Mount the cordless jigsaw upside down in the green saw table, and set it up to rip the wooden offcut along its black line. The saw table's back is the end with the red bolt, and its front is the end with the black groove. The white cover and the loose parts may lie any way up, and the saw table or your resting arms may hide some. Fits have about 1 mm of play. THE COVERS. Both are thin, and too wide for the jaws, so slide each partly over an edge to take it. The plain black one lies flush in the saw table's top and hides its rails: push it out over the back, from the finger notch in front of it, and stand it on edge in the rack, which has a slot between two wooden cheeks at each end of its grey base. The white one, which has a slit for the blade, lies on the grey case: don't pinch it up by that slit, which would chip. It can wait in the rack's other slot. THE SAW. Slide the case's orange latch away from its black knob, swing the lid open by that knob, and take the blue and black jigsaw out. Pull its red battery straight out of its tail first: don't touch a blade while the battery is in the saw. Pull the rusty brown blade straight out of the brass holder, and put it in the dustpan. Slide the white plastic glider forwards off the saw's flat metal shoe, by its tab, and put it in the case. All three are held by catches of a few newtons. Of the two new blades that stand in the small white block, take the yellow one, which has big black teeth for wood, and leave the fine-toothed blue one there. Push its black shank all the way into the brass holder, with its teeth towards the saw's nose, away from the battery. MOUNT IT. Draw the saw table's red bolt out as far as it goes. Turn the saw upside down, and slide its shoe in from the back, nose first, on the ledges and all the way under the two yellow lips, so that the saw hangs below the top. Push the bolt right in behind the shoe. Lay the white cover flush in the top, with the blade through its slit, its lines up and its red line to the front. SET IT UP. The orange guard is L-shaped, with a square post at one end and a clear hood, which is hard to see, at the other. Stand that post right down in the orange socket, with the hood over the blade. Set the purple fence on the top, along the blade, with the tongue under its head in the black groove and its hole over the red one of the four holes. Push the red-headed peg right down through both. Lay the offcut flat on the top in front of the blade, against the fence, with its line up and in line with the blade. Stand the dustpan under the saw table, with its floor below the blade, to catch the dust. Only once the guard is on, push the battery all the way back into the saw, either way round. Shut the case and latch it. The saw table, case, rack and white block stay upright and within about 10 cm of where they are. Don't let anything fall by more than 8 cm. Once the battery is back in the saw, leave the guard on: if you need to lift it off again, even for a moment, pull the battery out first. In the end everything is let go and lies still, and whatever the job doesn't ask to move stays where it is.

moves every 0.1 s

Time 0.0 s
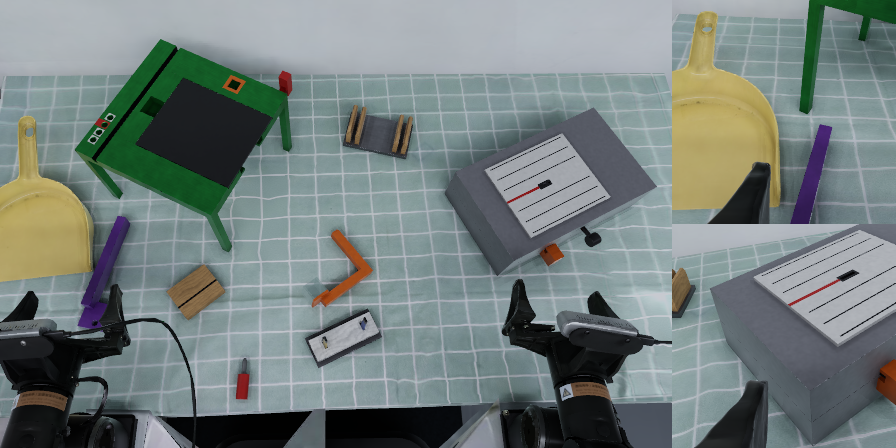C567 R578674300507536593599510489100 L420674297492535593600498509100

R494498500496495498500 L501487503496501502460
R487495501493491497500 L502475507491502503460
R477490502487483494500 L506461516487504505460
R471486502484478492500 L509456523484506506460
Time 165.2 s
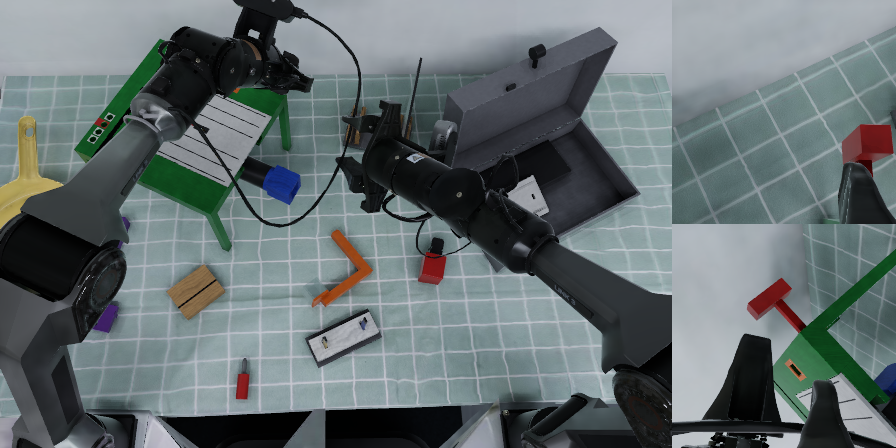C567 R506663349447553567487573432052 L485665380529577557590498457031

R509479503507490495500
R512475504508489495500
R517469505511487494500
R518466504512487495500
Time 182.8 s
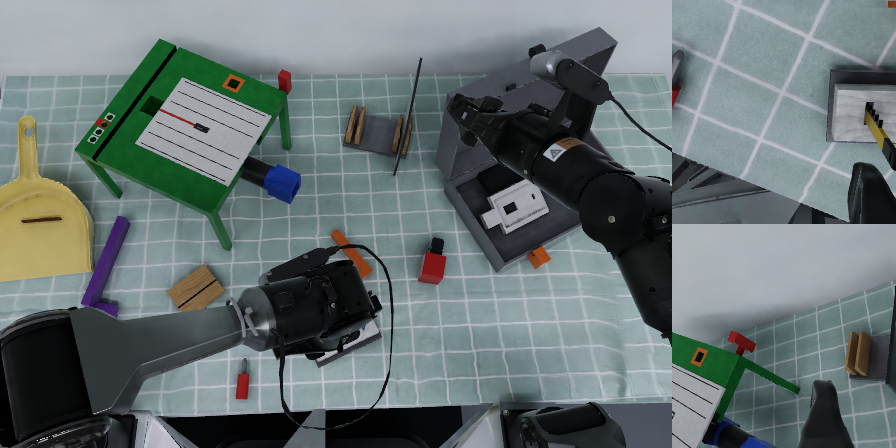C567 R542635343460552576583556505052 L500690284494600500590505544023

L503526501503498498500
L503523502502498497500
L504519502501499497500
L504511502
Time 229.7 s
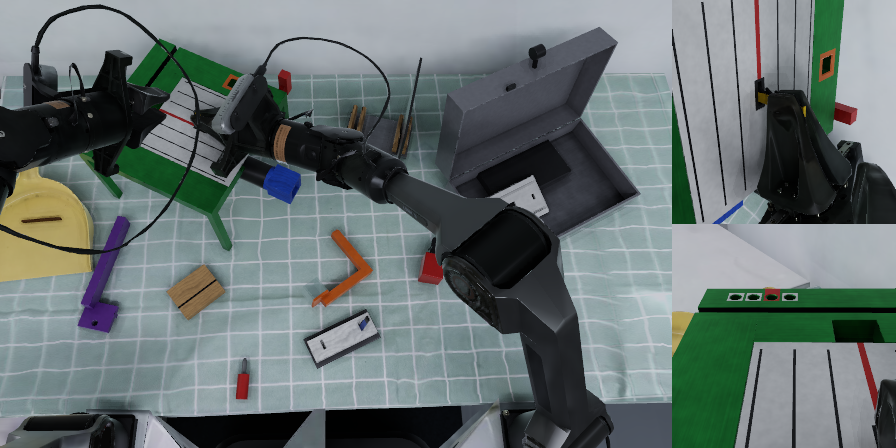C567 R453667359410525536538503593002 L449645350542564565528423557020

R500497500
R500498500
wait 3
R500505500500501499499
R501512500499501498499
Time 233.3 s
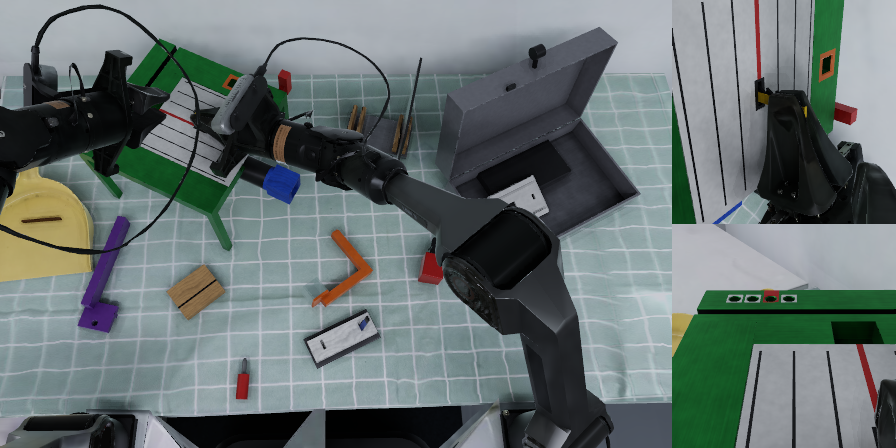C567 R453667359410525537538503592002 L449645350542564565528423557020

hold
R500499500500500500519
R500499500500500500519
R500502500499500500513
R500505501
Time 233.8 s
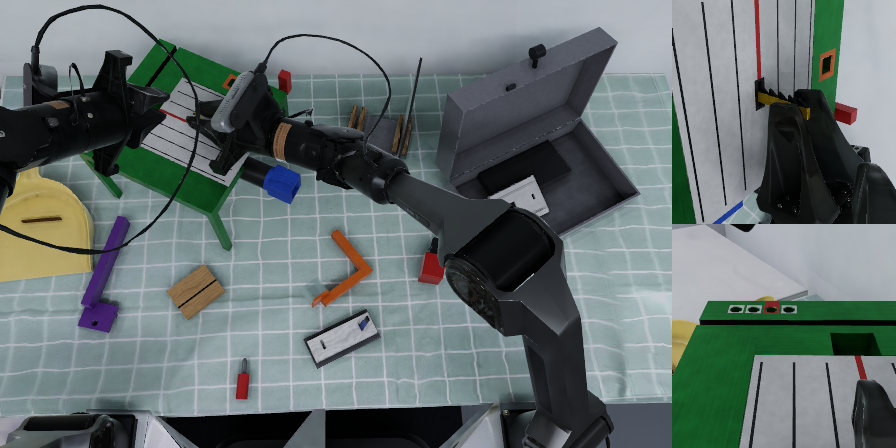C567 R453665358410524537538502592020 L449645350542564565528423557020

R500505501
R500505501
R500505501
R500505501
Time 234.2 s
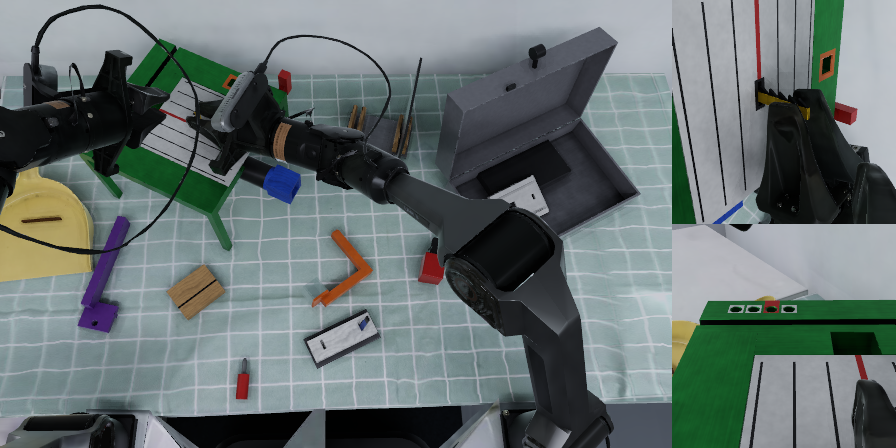C567 R453665359410524537539503592020 L449645350542564565528423557020

R500504501
R500502500
hold
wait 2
R498493501501500499500
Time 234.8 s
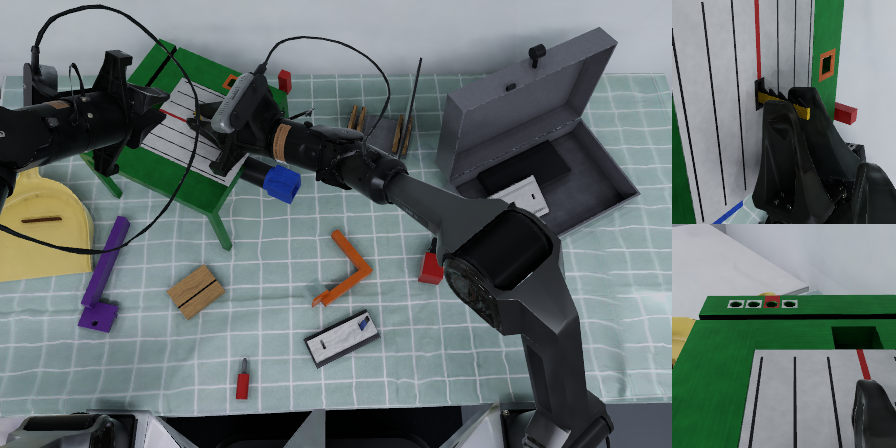C567 R452666359410524536538503592020 L449645350542564565528423557020

R497485502502502498500
R497480503502503497500
R496477503502504496500
R498480502501503498500
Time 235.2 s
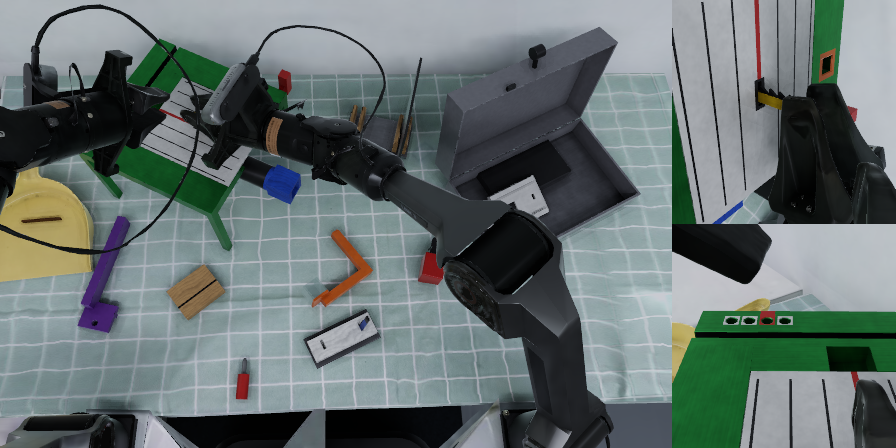C567 R451662359412527538540501592020 L449645350542564565528423557020

R500486501
R501492501
R501495501
R501495501501501500481
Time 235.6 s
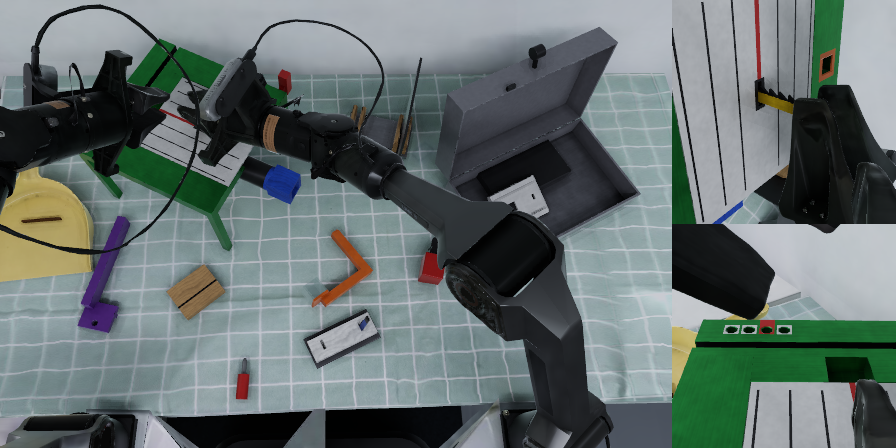C567 R451660359412527539540500591020 L449645350542564565528423557020

R501495500501501500481
R501495500501501500493
R501496500
R500498500
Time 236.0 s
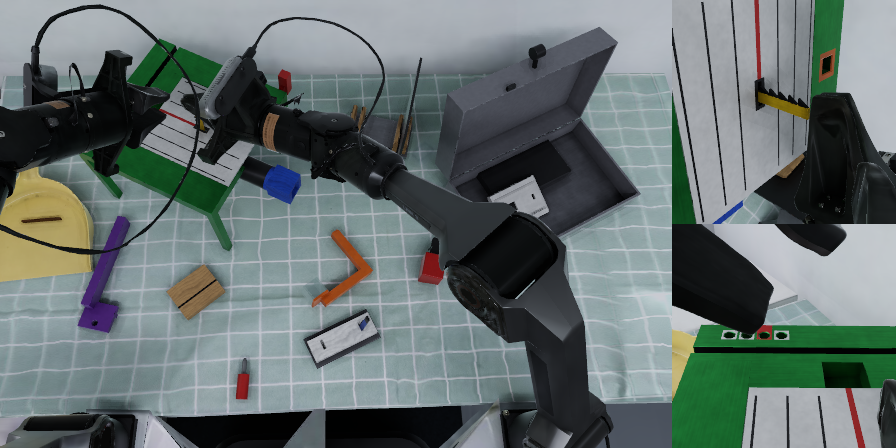C567 R451659360412527540541500591000 L449645350542564565528423557020

hold
R500505500
R500509500
R500511500
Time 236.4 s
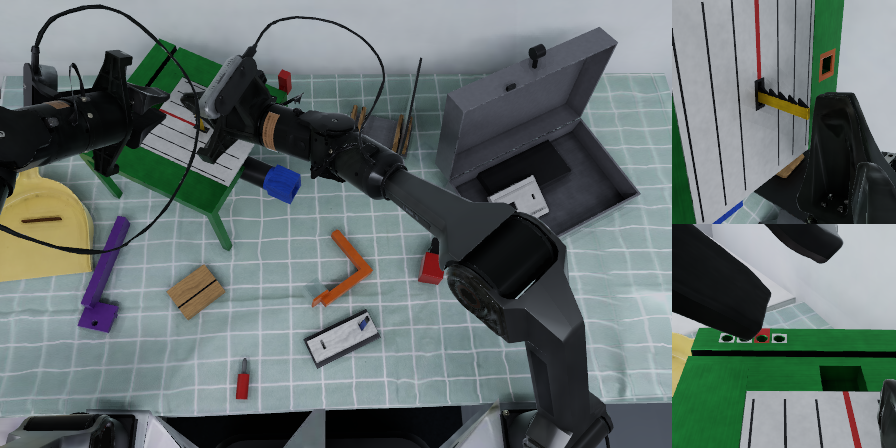C567 R451658360412526541542499591000 L449645350542564565528423557020

R500514500
R501520499498500498500
R501525499497500497500
R501529499496500496500
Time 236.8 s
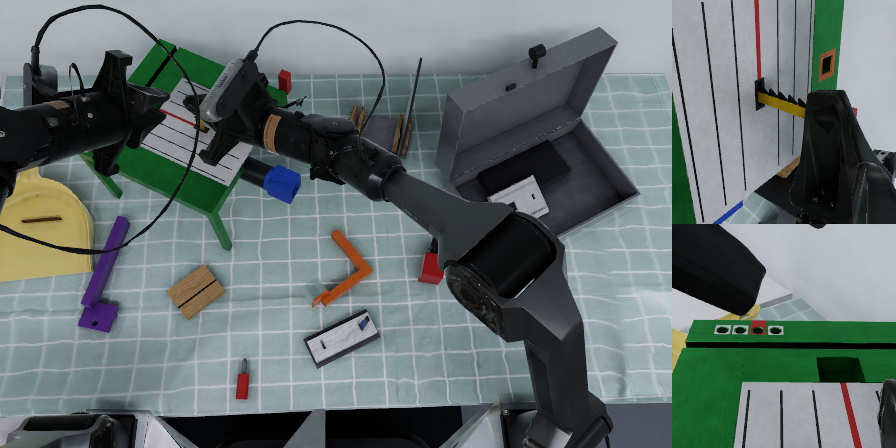C567 R451661360413527541542499591000 L449645350542564565528423557020

R502530499496500496500
R502530500496500495500
R503533500496500495500
R504538500495500494500
R504543500495500493500
R504542499495500493500
R504541499495500493500
R504541499495501493500
R504541499495501493500
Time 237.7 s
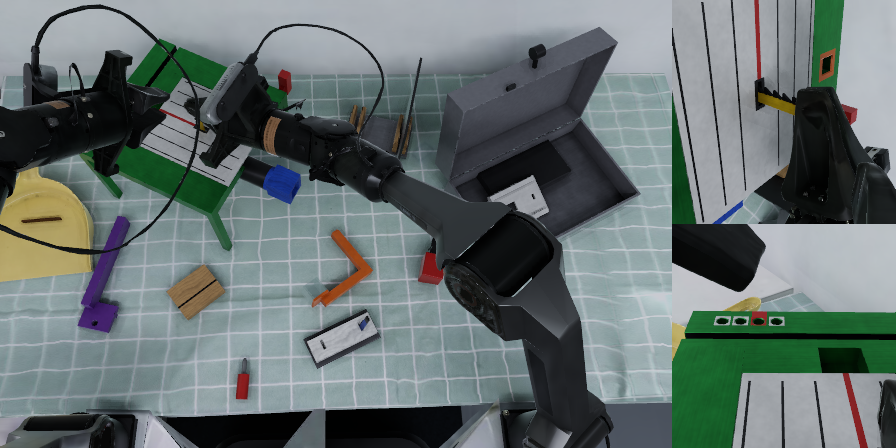C567 R451662360413527541542499591000 L449645350542564565528423557020

R503530500496500495500
R503520499496500496500
R501507499497500498500
R500498499499500499500
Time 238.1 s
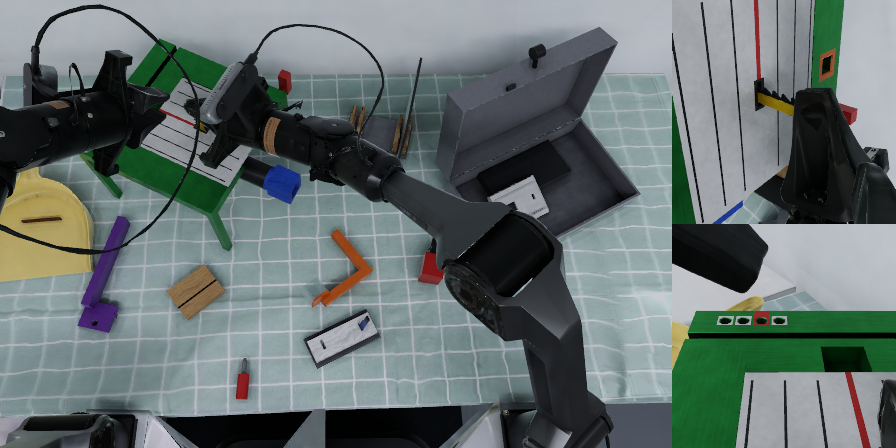C567 R451662360413528540542500591000 L449645350542564565528423557020

R500489499500499500500
R499480499502499502500
R499481499
R499482500
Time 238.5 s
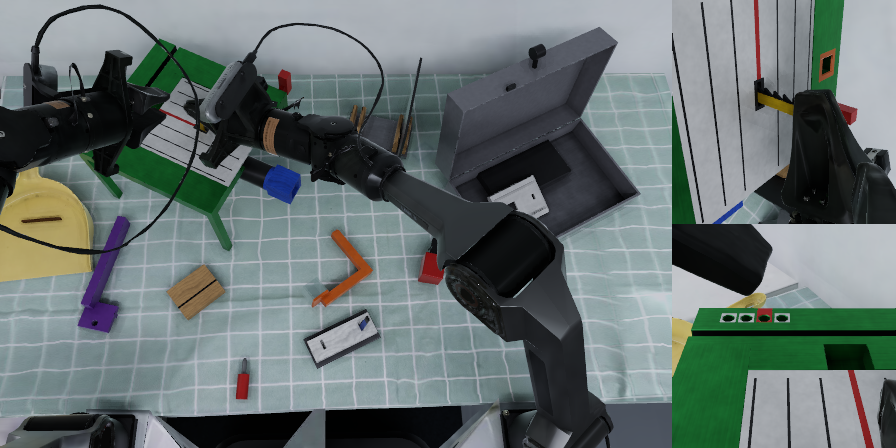C567 R451662359413529539541501591000 L449645350542564565528423557020

R499483501
R499483501
R499483500502500502500
R499483500
R499486500
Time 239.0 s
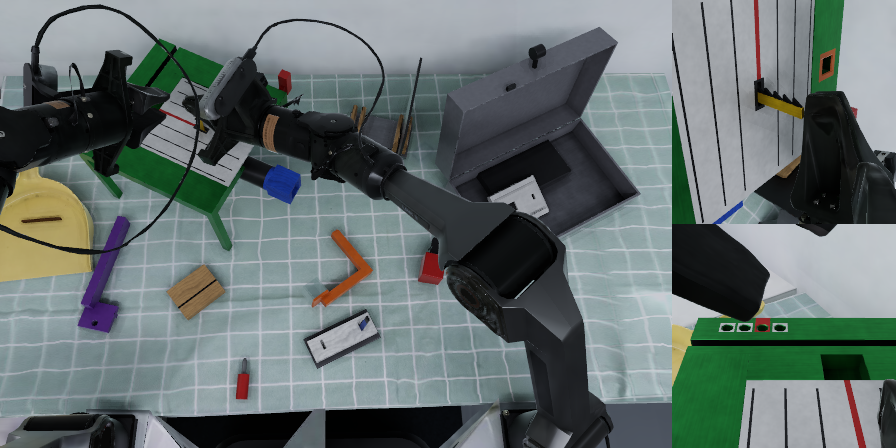C567 R451659360413528540542500591000 L449645350542564565528423557020

R499490500
R500496499
hold
hold
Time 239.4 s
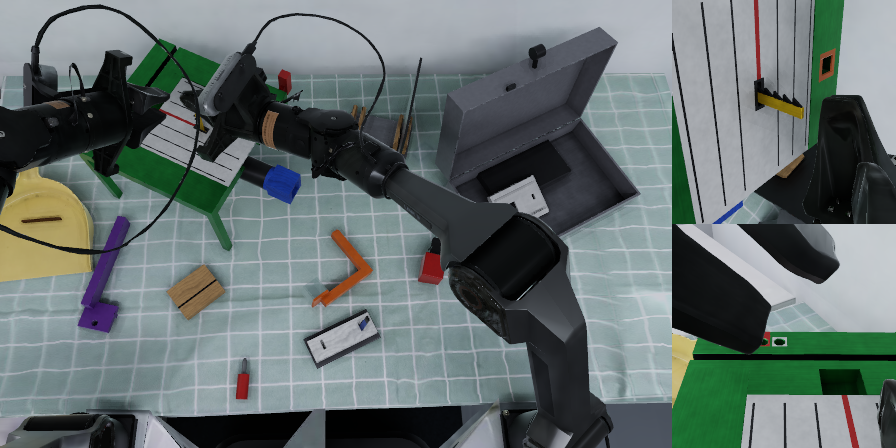C567 R451657360412527540542499591000 L449645350542564565528423557020

hold
R500502500
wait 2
R506500498 L490508495500503507514
R512499497 L481517490501506514514
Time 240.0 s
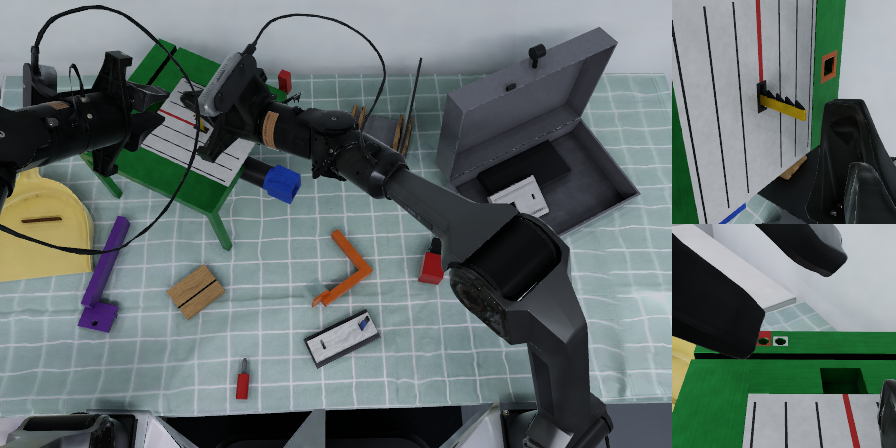C567 R451657360412527540542500591000 L449645350541564565529423557026

R516498495 L466532479500512525508
R517496493 L456542469500517533500
R513496497 L452548460498523537500
R508497500 L451550454496526538500
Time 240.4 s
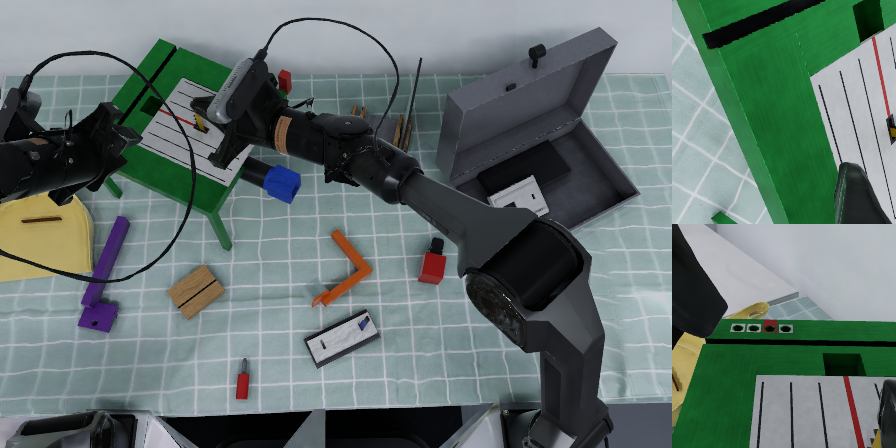C567 R455656357412528540541499591000 L434660339528577558564440548034

R504499501 L455549448493529536500
R503500502 L457548445491530534500
R503500502 L462549443489533531500
R503500502 L466551442487535528500
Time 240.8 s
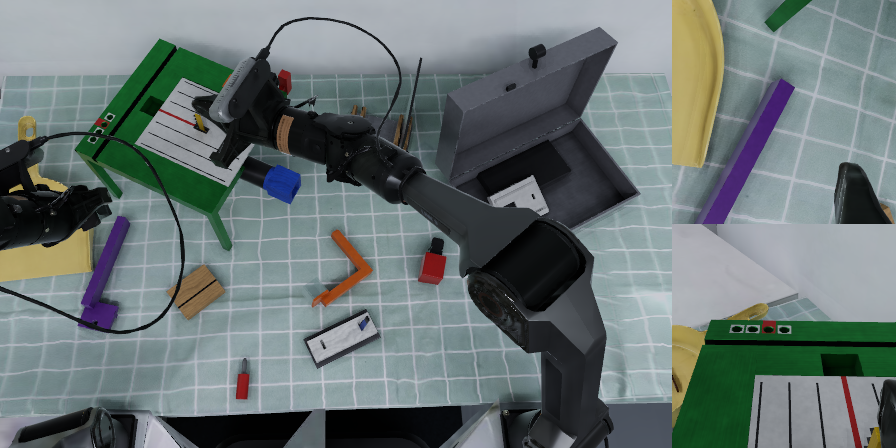C567 R456656357412527539541499591000 L421674324516588544590469529034

R502500501 L471558450486536525500
L475563459485536522500
L482558474488530517500
L487550484490525512500
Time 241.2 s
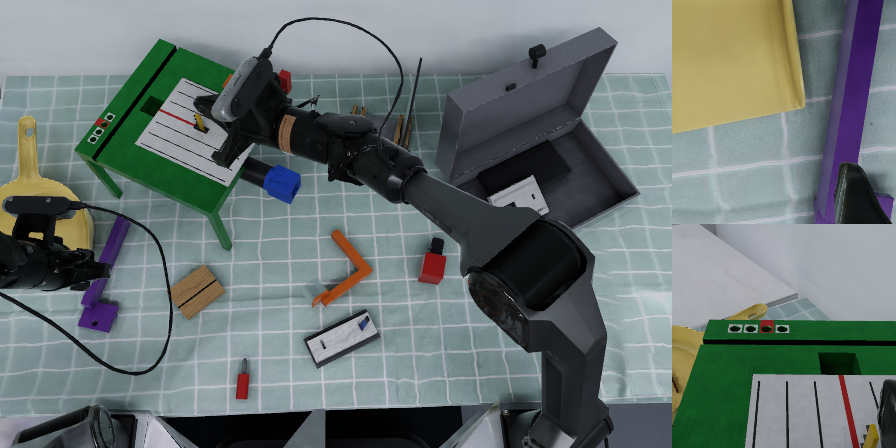C567 R456656357412527540541500591000 L413694308507597524599495491034

L493530493494515507500
L496515497497508503500
L499506498499503501500
L500504498
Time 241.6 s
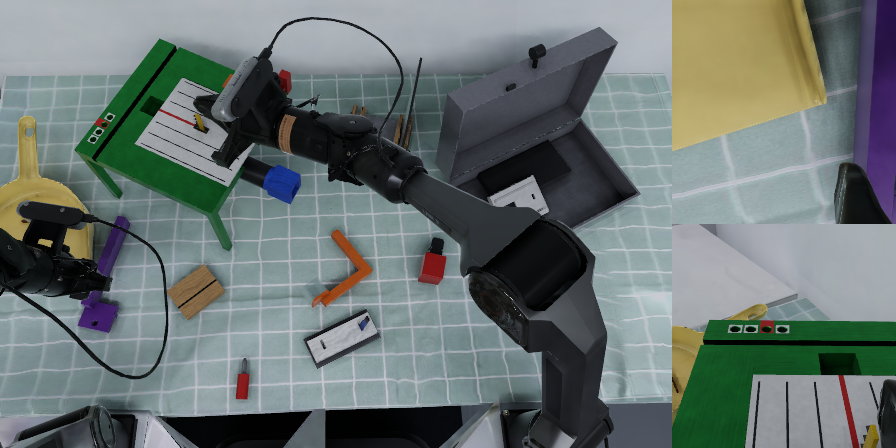C567 R456656357412527540541500591000 L411699308505598521598499481034

L501504497
L501504497
L501503498
L500502499
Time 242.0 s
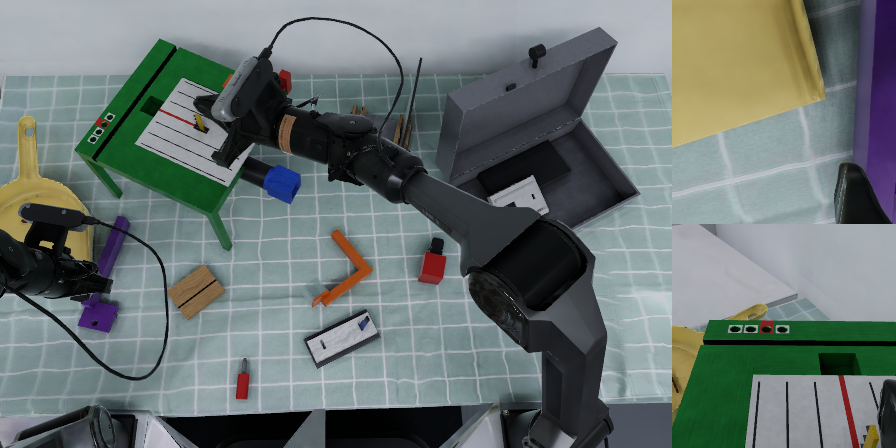C567 R456656357412527540541500591000 L411700307505598520598499481034

hold
hold
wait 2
L501509502
L502518503
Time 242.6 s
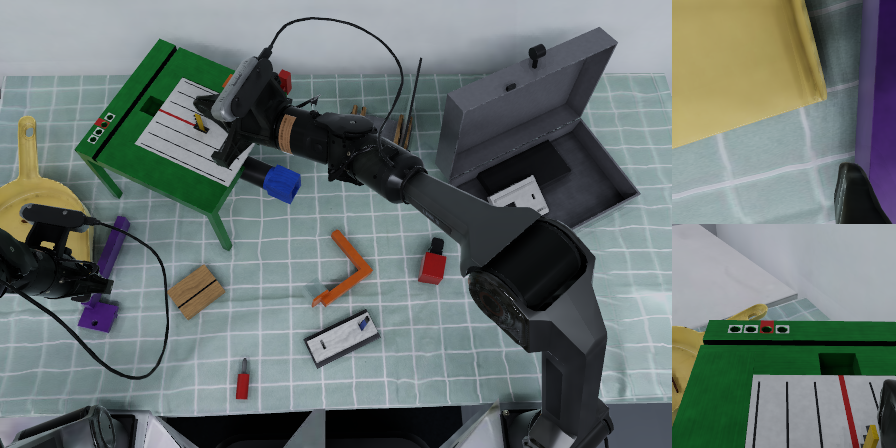C567 R456656357412527540541500591000 L411701307505598520598499481034

L502523504500499500500
L503524505
L502521505
L502518505
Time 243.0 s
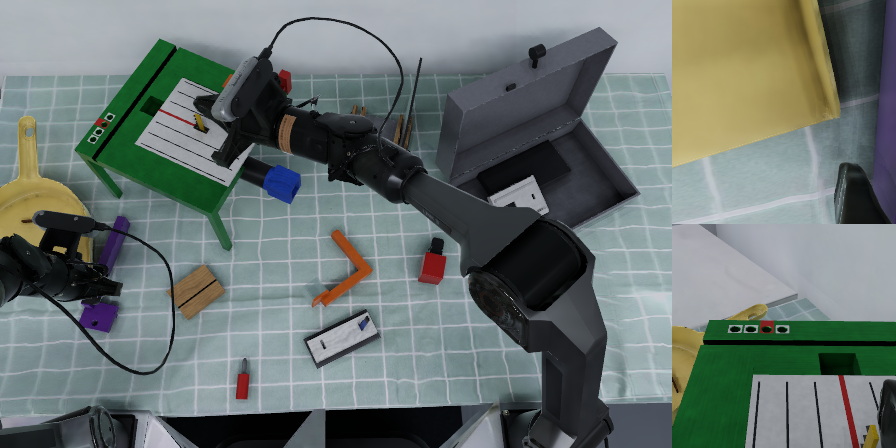C567 R456656357412527540541500591000 L412708308505598519598499482034

L502510504
L502504503
L502501501
hold
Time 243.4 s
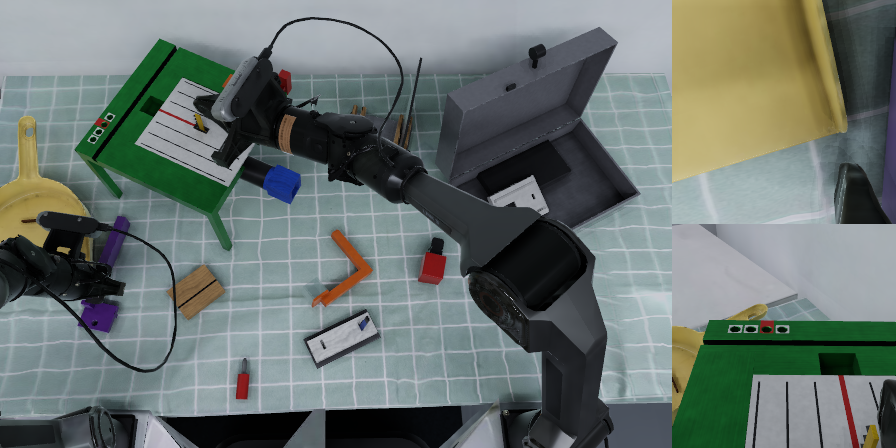C567 R456656357412527540541500591000 L412711309504598520598499482034

L502500500500500500466
L501500500500500500466
L501500500500500500481
L500500500500500500487
